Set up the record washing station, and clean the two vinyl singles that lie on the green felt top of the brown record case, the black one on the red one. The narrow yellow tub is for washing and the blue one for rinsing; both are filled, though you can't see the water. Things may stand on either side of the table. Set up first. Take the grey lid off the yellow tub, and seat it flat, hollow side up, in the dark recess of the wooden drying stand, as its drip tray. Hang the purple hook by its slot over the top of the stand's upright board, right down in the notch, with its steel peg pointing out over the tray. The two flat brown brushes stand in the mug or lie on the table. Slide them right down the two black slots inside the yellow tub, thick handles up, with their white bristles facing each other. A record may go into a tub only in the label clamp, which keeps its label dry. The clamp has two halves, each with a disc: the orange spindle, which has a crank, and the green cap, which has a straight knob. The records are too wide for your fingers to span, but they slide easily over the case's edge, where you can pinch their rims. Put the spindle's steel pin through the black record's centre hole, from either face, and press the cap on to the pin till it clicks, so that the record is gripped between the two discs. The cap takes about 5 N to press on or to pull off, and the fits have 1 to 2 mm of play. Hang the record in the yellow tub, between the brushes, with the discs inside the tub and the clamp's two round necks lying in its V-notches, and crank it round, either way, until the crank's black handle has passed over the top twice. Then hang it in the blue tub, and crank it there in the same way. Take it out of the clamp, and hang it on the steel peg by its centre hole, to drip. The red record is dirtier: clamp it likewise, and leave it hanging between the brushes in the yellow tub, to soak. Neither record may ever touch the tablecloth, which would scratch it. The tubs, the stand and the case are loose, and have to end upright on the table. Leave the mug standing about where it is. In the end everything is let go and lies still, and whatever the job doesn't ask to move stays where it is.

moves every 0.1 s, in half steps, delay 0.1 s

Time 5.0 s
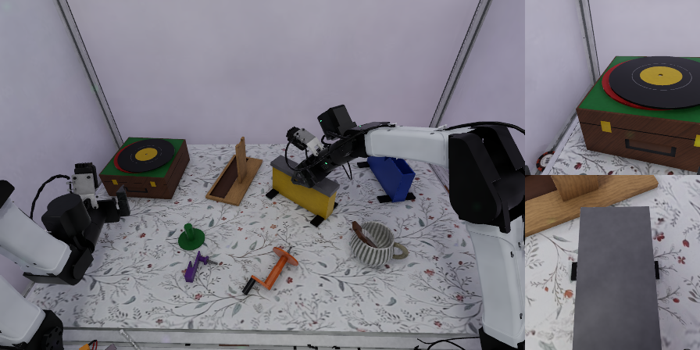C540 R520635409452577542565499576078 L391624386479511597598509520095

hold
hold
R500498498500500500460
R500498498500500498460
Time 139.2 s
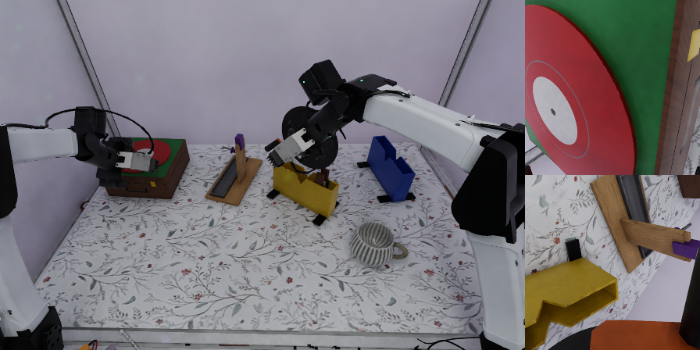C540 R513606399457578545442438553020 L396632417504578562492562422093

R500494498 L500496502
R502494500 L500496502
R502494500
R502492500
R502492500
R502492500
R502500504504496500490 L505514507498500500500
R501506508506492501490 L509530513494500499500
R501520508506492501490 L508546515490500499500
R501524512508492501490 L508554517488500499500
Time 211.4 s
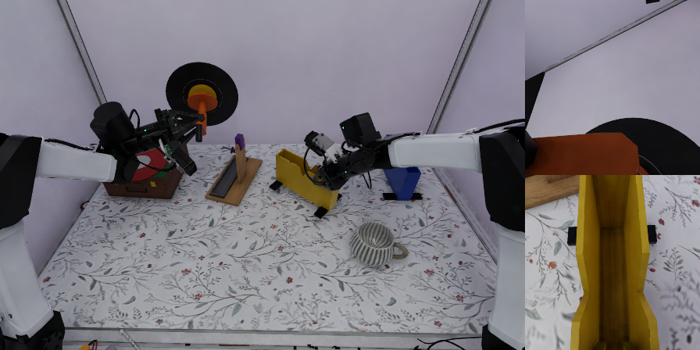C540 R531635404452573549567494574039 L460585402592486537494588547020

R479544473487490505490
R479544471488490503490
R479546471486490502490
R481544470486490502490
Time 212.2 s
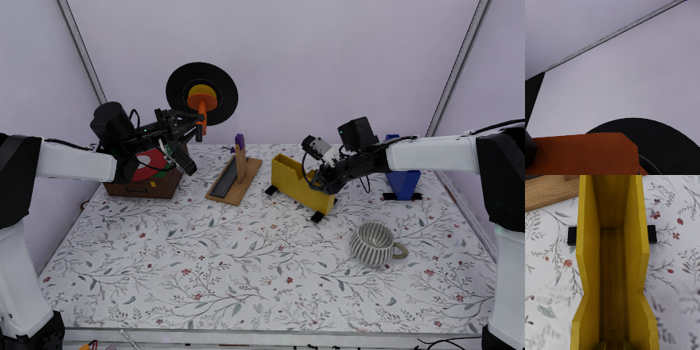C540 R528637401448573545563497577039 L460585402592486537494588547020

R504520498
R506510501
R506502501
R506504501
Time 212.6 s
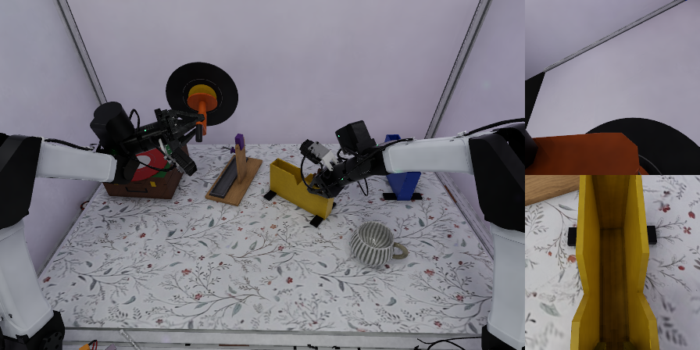C540 R528640401448574543563499578039 L460585402592486537494588547020

R506502501
R506502501
R506504501
R504502500
hold
R502502500500502498529
R502502500500502498529
R502502498498502498528
R509510495494502495500
R513514491493504493500
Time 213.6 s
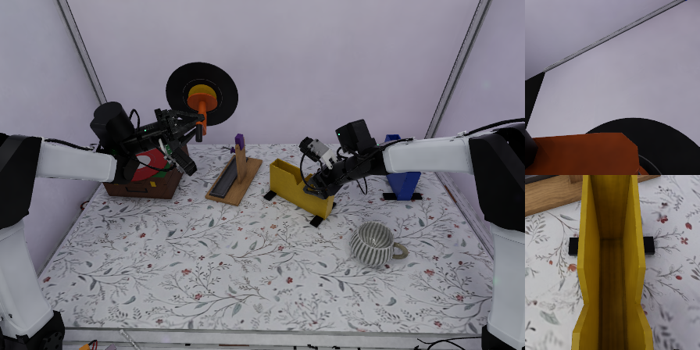C540 R526638402446572544562498578067 L460585402592486537494588547020

R511516489493502493500
R511518489493502493500
R511516489493502493500
R509514491495502493500
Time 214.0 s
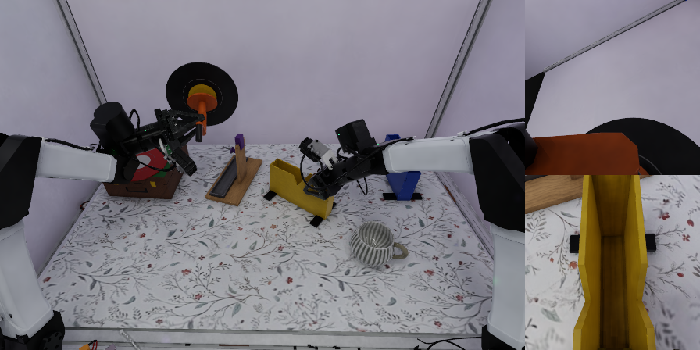C540 R527639401447573543562499578067 L460585402592486537494588547020

R524494485496502496500
R537472480
R548452469498502498500
R553434462
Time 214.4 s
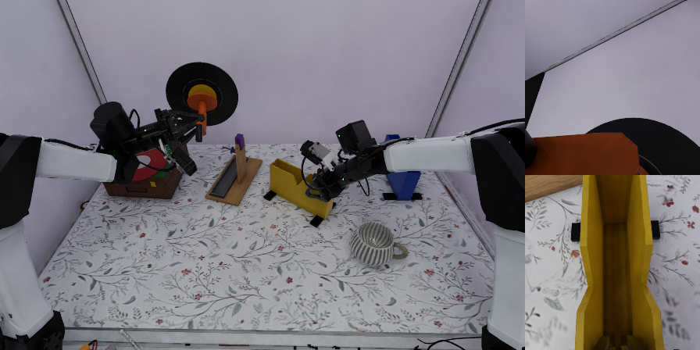C540 R529639399449575541563500578067 L460585402592486537494588547020

R551424460
R545428457498498498500
R549434461494504497500
R554438468492508497500
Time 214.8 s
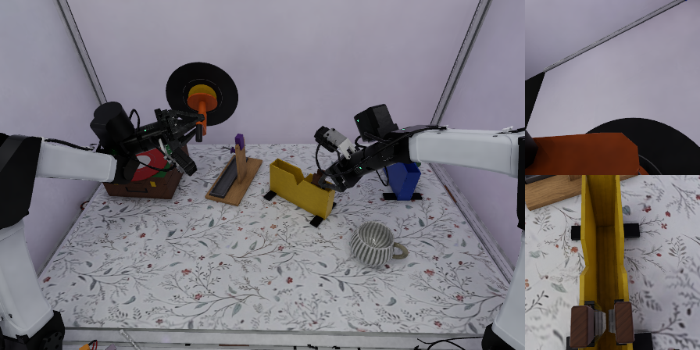C540 R536626396450574544565498576067 L460585402592486537494588547020

R581446497488526497500
R604452524489540495500
R626464545487554494500
R635478548485560492500
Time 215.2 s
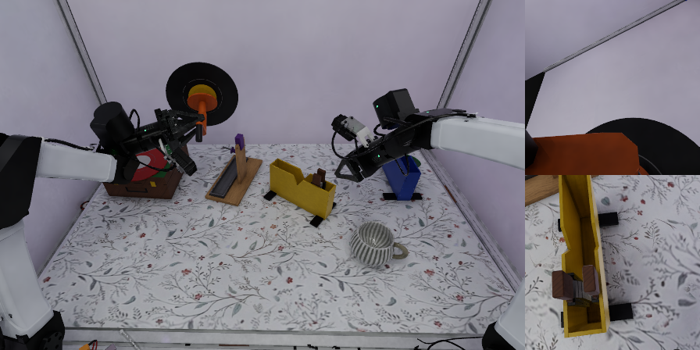C540 R548618396456577546573500569067 L460585402592486537494588547020

R635492548483562492500
R633506549483564492500
R629530551479562492500
R629548549477562491500
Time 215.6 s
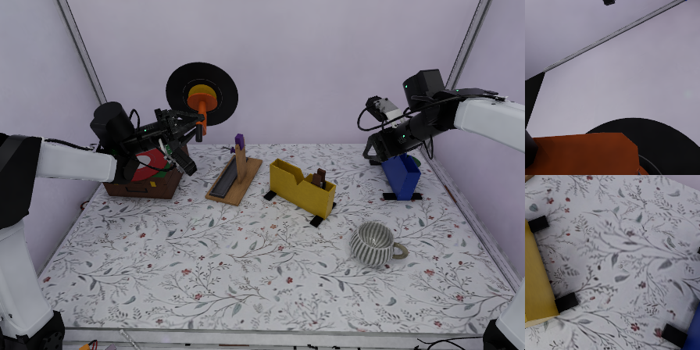C540 R567613405473580554589500545067 L460585402592486537494588547020

R622556544477558491500
R614554539481556492500
R599546535485548492500
R587542534487542494500
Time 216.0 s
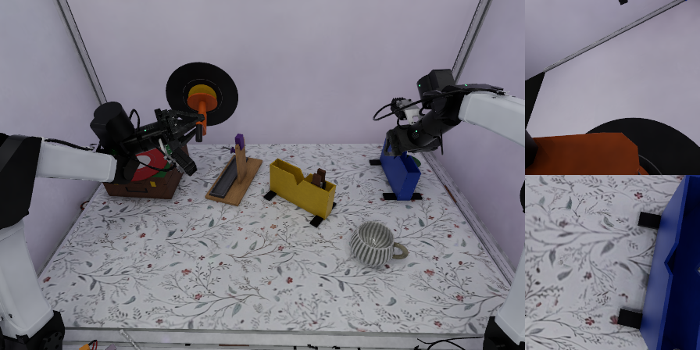C540 R584618413490585551598500520067 L460585402592486537494588547020

R575536531489536495500
R568536526491532495500
R547530513493524495500
R530524505492516497500
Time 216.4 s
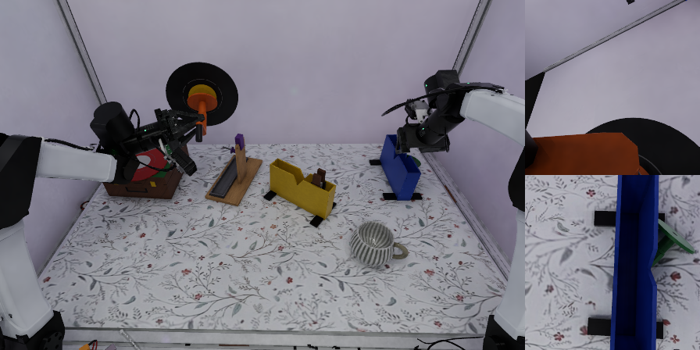C540 R595622418499587549600499504067 L460585402592486537494588547020

R516518502494510497500
R510514503496508498500
R510516501496506498500
R510518501496506498500
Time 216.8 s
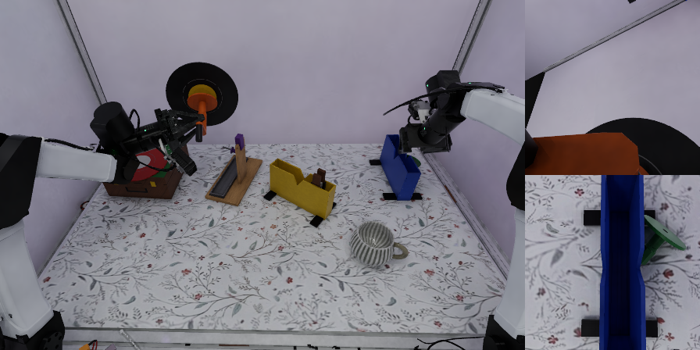C540 R596622418501588548600499501067 L460585402592486537494588547020

R508516501496504498500
R506514501
R506506501
hold
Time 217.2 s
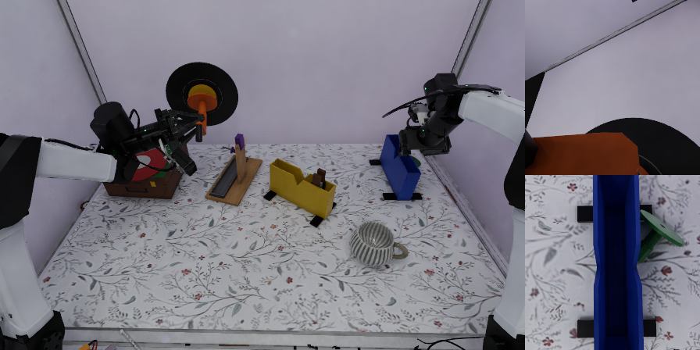C540 R597624418503589546600498499067 L460585402592486537494588547020

hold
hold
hold
hold
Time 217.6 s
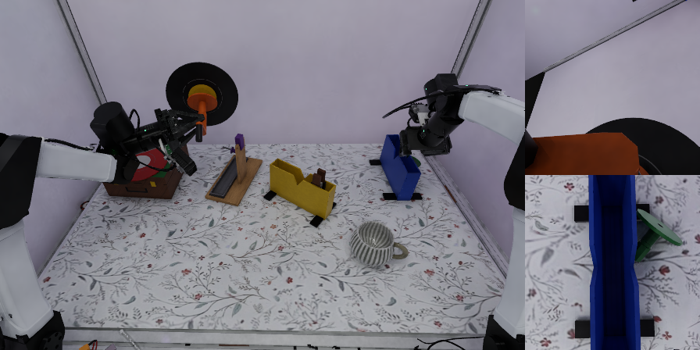C540 R597624418503589546600497498067 L460585402592486537494588547020

hold
R499518512
R501540522504500500500
R501538522
R501550522
R502552516500500500500
R501544512
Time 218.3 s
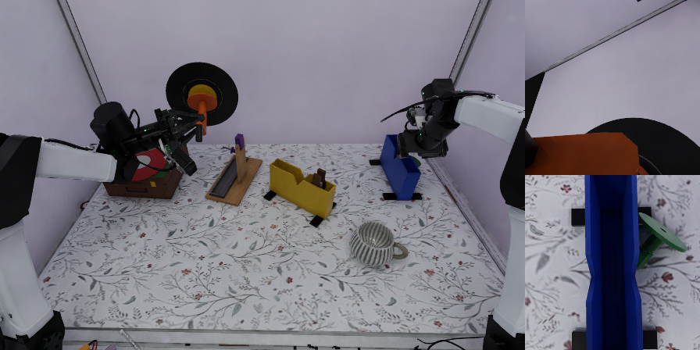C540 R598629421503588547600497498067 L460585402592486537494588547020

R500546514
R501542512
R501538512
R501536510
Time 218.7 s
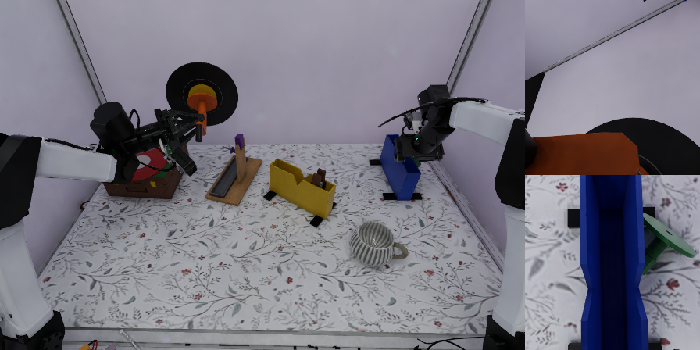C540 R598633423503588547600497498067 L460585402592486537494588547020

R501534508
R501532508
R501532508
R501532508
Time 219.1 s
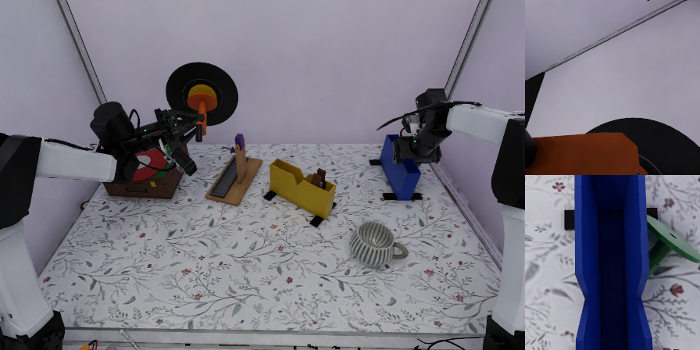C540 R598636424503588547600497498067 L460585402592486537494588547020

R499528508
R500522504
R500516502
R500512502
